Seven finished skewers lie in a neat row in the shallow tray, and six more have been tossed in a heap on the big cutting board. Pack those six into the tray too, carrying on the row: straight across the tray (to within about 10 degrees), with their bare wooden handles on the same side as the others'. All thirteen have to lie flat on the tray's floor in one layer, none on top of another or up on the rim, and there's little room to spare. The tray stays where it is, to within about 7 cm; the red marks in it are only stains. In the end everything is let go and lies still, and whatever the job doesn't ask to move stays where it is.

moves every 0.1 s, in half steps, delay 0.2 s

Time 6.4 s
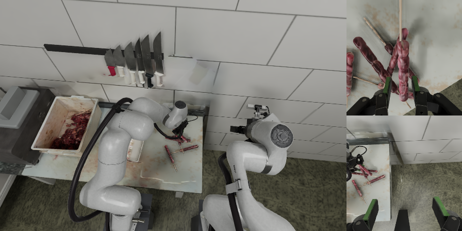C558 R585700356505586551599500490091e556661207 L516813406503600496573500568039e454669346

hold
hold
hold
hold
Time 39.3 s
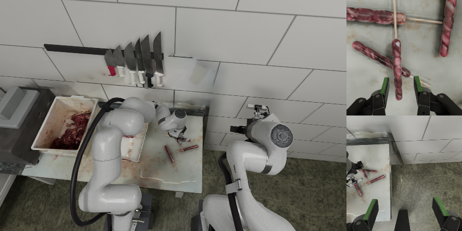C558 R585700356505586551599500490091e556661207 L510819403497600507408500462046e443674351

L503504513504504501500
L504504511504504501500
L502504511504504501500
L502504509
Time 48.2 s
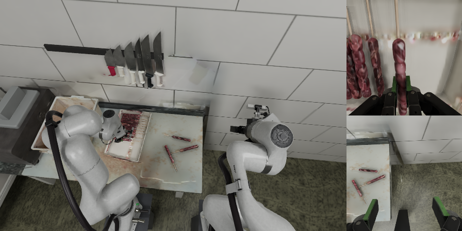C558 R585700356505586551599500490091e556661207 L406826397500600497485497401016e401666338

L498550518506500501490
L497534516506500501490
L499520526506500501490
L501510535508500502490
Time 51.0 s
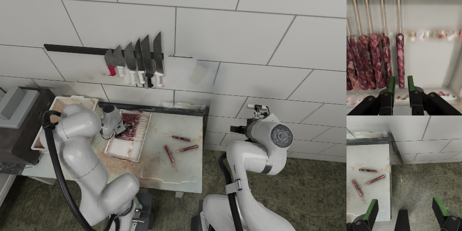C558 R585700356505586551599500490091e556661207 L407815403500600499485500401025e402660334

L499496506
L499500504
hold
hold
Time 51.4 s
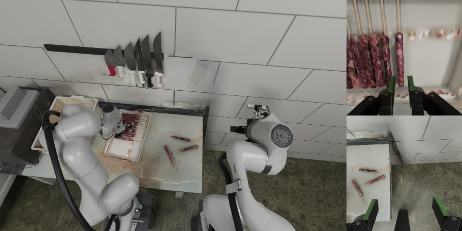C558 R585700356505586551599500490091e556661207 L407814403500600500485500401025e402660333

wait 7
L528504492500510500518
L555504481500518500518
L559504480500518500516
L572502476502524500506
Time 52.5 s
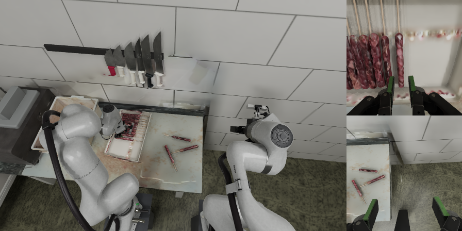C558 R585700356505586551599500490091e556661207 L409815402500600499482499402037e403660333

L577498475504528503500
L584496468504530503500
L566492475505524503500
L568490475505524503500
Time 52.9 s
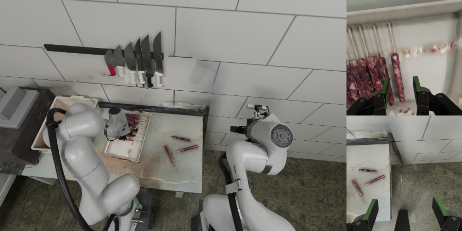C558 R585700356505586551599500490091e556661207 L422817397501600497469498405044e407659335

L571490474505524503500
L578490469505528503500
L564490475505522503500
L569490473505522503500
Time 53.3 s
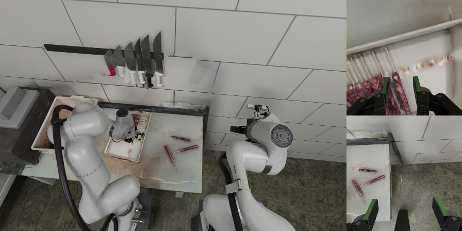C558 R585700356505586551599500490091e556661207 L433817393501600497456498410044e411658336

L571490474507522504500
L580492470507524504500
L564490476508518502500
L566490475506520501500
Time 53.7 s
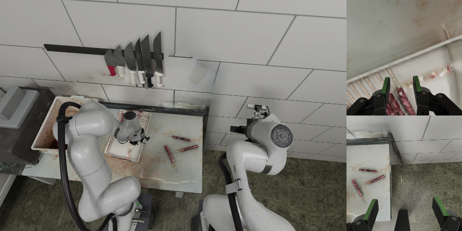C558 R585700356505586551599500490091e556661207 L444818388501600497445498416044e416657337

L569490473506522501500
L577492471508526502500
L566492477508520502500
L570492476506520501500
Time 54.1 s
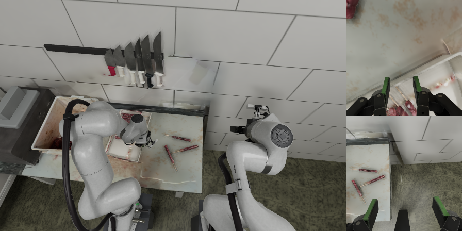C558 R585700356505586551599500490091e556661207 L453818385500600497437498423044e421657338

L573492474506522501500
L581492472506526501500
L568492477506520501500
L574492477506520499500
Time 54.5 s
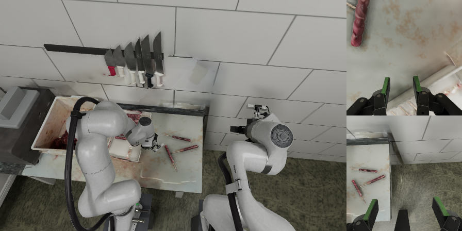C558 R585700356505586551599500490091e556661207 L465818380499600497427498432044e428657339

L577494473506522499500
L586494469506526499500
L573496474506520499500
L577500473504520499500
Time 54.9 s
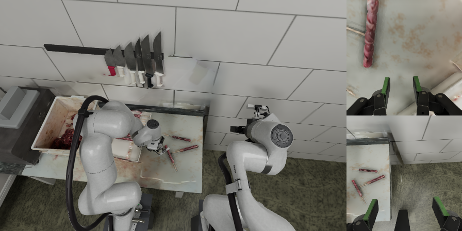C558 R585700356505586551599500490091e556661207 L475818376499600498420498440044e433657339

L577504473504522499500
L579506475504522499500
L574508478504520501500
L562520486504514501500
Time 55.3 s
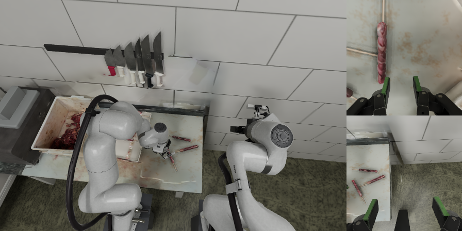C558 R585700356505586551599500490091e556661207 L485818371499600499413499450044e439657339

L548530494504510501500
L535536499502508500500
L526538501
L522536504
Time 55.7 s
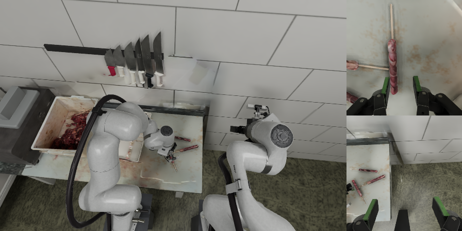C558 R585700356505586551599500490091e556661207 L493819368500600500410500457044e443658340

L521532506504502501500
L521530506
L524526505504502501500
L524526505504504499500
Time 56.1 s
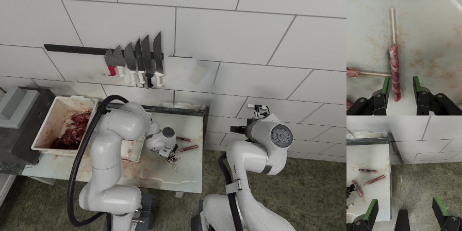C558 R585700356505586551599500490091e556661207 L495823367499600499409499459044e445661342

L521522506
L515518507
L513514507
L511512506
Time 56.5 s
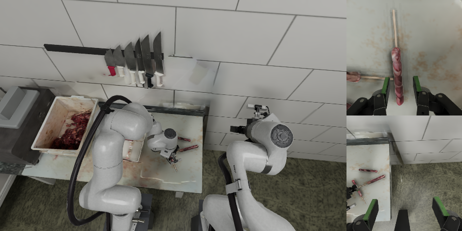C558 R585700356505586551599500490091e556661207 L496825367499600500408499461044e447663343

L511510506
L513510507
L513508505
L512508502
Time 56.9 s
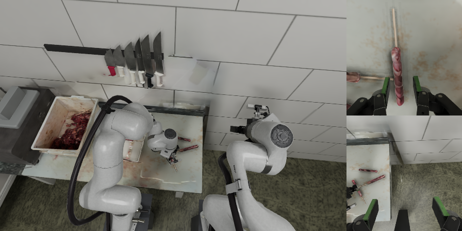C558 R585700356505586551599500490091e556661207 L496825367498600501408499461044e448663344

L506504501
hold
hold
hold
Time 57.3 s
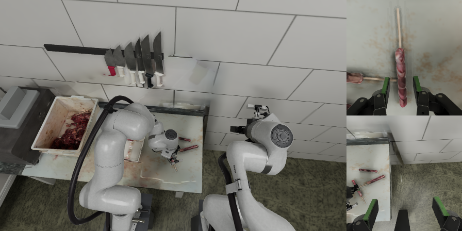C558 R585700356505586551599500490091e556661207 L498826367499600501408500460044e449665344

hold
hold
L500524500
L500550498
L500564498
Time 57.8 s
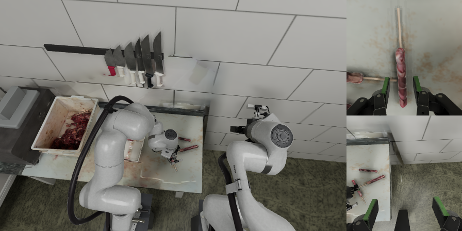C558 R585700356505586551599500490091e556661207 L497827368500600502408500460044e450666345

L505570497
L508552500
L508532502
L507516504
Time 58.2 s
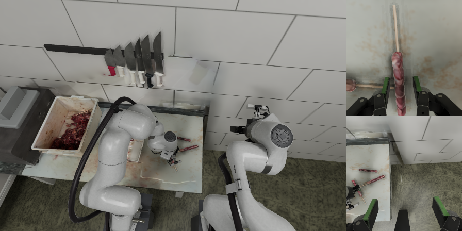C558 R585700356505586551599500490091e556661207 L497834367499600501408500460044e452670347

L505506505
L503502505500498500460
L504504503500498500460
L502504500500498500460
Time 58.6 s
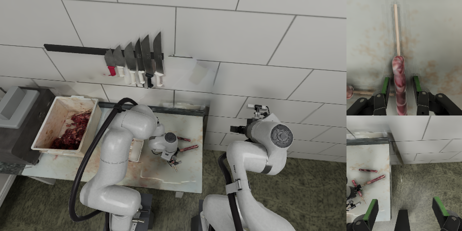C558 R585700356505586551599500490091e556661207 L497836367500600501408500460036e453673349

L502504498500500502469
L502488498500500502478
L500470498500500500480
L500448498500500500481
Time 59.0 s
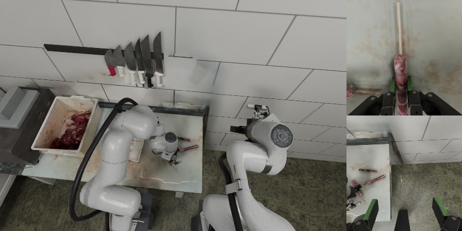C558 R585700356505586551599500490091e556661207 L497836368500600501408500460019e453673349

L500424498500500502481
L493414496
L481412494
L471430492499502506490
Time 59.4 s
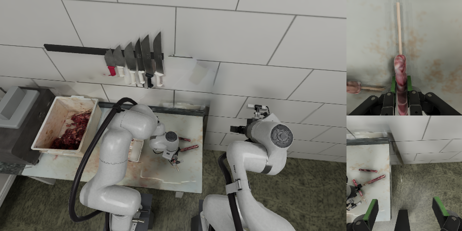C558 R585700356505586551599500490091e556661207 L501832369502600501409503459019e452670347

L468450487498502508490
L468468485498504508490
L473476484498504508490
L476480487498504508490
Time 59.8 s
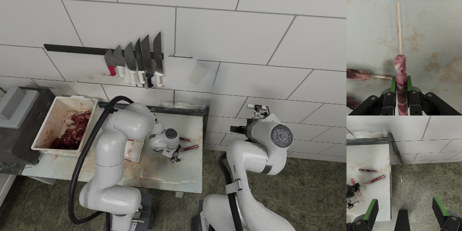C558 R585700356505586551599500490091e556661207 L500826369503600502409503459019e449665345

L478480489498502508490
L481480494499502506490
L486482497
L492488500
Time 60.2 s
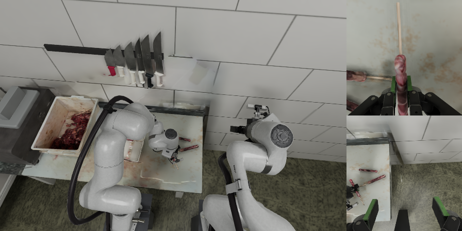C558 R585700356505586551599500490091e556661207 L499824368500600501409501459019e448664344

L496496499
hold
L504506499
L504506501
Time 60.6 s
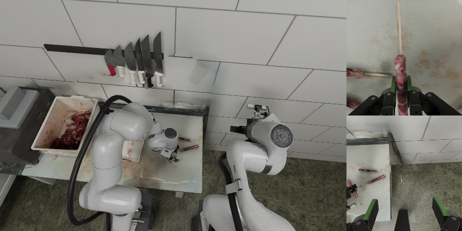C558 R585700356505586551599500490091e556661207 L497822367499600501408500460019e447661342

L506506501
L506506501
L506506501
L506506501
L506506501
L506506501
L478494510500490500490
L451482519500480500490
L447480520500480500490
L424472521500474500490
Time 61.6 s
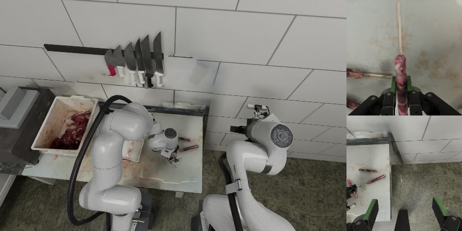C558 R585700356505586551599500490091e556661207 L496822368499600500410500457019e446661342

L412464521502472500490
L402458521502470500490
L420460514502476498490
L416464513502476498490
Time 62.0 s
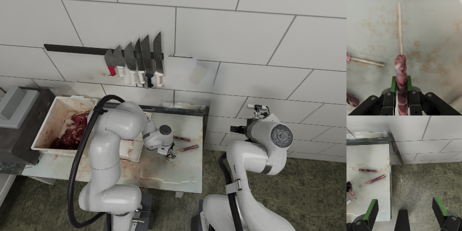C558 R585700356505586551599500490091e556661207 L484820373499600499418498443019e440659341

L414468513502474498490
L407470516503470496490
L424474513503476496490
L421476514503476496490
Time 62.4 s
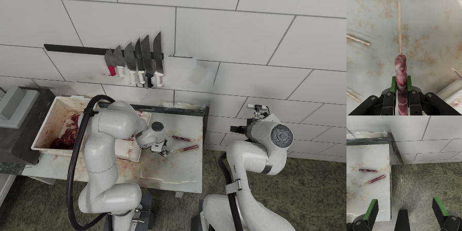C558 R585700356505586551599500490091e556661207 L474818375498600499425497434019e435657339

L419480516505474497490
L410482518505470497490
L426482513505476497490
L423482515505474495490
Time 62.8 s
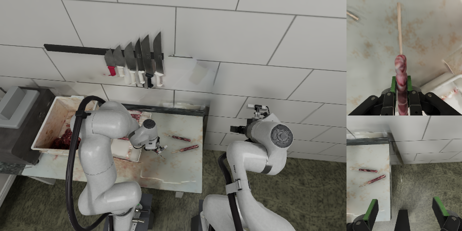C558 R585700356505586551599500490091e556661207 L460818379498600498436497423019e429655337

L421482516505474495490
L410482520505470497490
L425484515505476497490
L423484517505476497490
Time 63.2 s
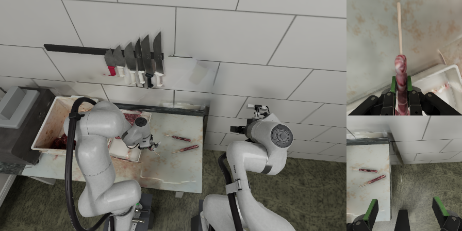C558 R585700356505586551599500490091e556661207 L449817382498600498448497414019e423655336

L420484520505474497490
L411484525505472497490
L426486523505478497490
L421488525504476499490
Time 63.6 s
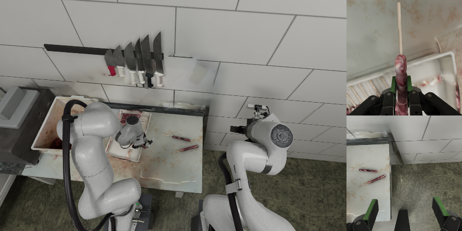C558 R585700356505586551599500490091e556661207 L438817384499600498461498408019e418655335

L419490526504474499490
L410490530504470499490
L423494525504478501490
L419504524502480500490
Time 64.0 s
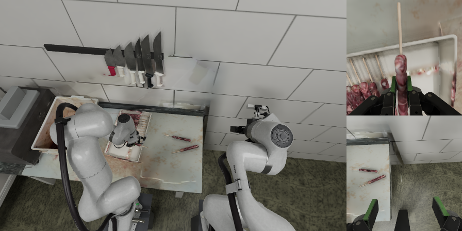C558 R585700356505586551599500490091e556661207 L427816388500600499474499403019e413655333

L417514524500480500490
L426518522500482500490
L437532518500490500490
L448544514
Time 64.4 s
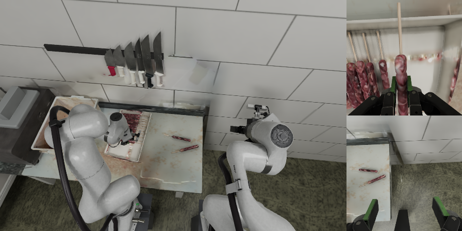C558 R585700356505586551599500490091e556661207 L417816391500600500483500401019e409656333

L467554510
L480560510
L488566510
L493570513
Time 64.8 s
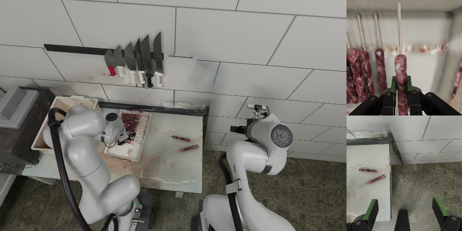C558 R585700356505586551599500490091e556661207 L412823391500600498486498401019e406661337

L493568513
L493564513
L491546512
L491528512
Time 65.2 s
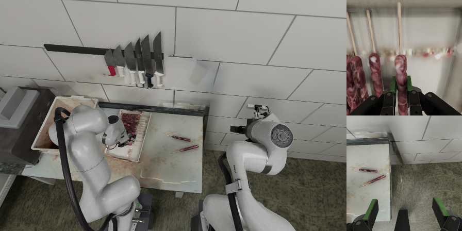C558 R585700356505586551599500490091e556661207 L412831391501600498485498401019e406667341

L493514523
L493506533
L497502536
L501502537
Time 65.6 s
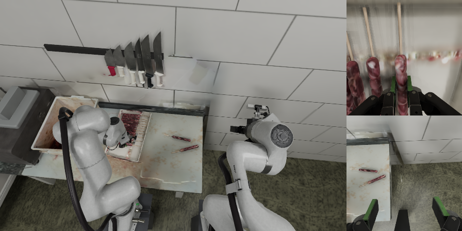C558 R585700356505586551599500490091e556661207 L412834393501600499485499401019e406670344

L503504523
L503504513
L501504504
L500504502
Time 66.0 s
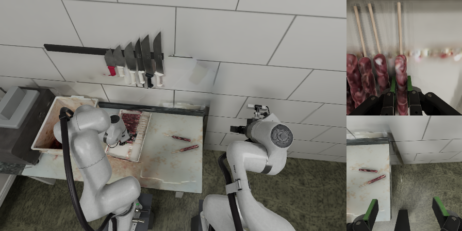C558 R585700356505586551599500490091e556661207 L412834397501600501484501401019e406671345

L498504500498498502514
L498506500498498502507
L498504500498498502507
hold
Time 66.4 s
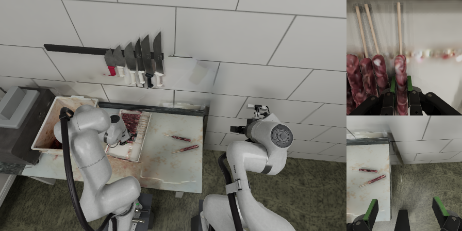C558 R585700356505586551599500490091e556661207 L412834397501600500485501401026e406672345

L500480498
L498458498
L498424498
L495394495
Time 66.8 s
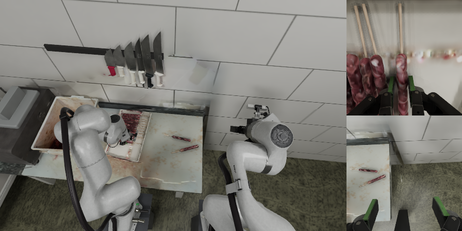C558 R585700356505586551599500490091e556661207 L412834398500600500485500401026e406671344

L492380490
L490380478
L492412470
L495444464
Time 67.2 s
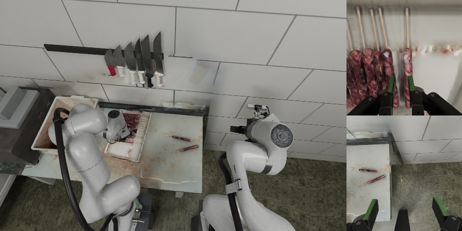C558 R585700356505586551599500490091e556661207 L412820402500600501487501401026e405664338

L499470465
L502484470
L501488474
L499488477
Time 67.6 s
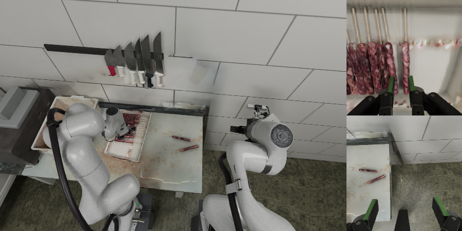C558 R585700356505586551599500490091e556661207 L412816400499600501486501401026e406659334

L498486481
L497488487
L497490493
L500494498
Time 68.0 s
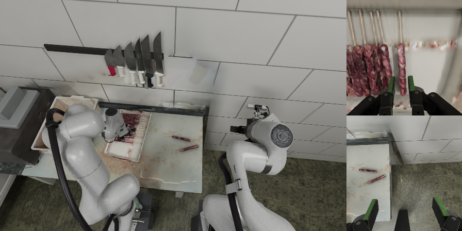C558 R585700356505586551599500490091e556661207 L412815398500600500486500401026e406658333

hold
hold
L502504502
L500504502
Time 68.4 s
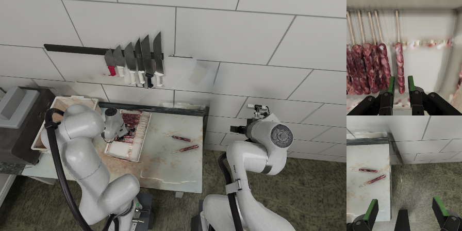C558 R585700356505586551599500490091e556661207 L412814397500600500485500401026e406657332

L500504502
L500504502
L500504502
L500504502
L500504502
L529506500500496500520
L560506496500494500520
L564506495500494500517
L579506494500492500508
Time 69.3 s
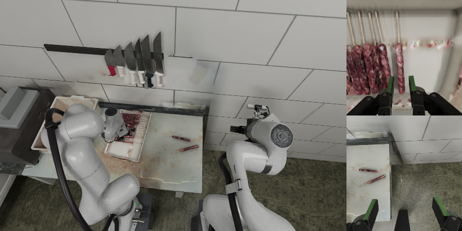C558 R585700356505586551599500490091e556661207 L414814397500600499486499401038e408657333

L583504493502488500500
L589504492502486500500
L571502494504488501500
L575500495506488501500
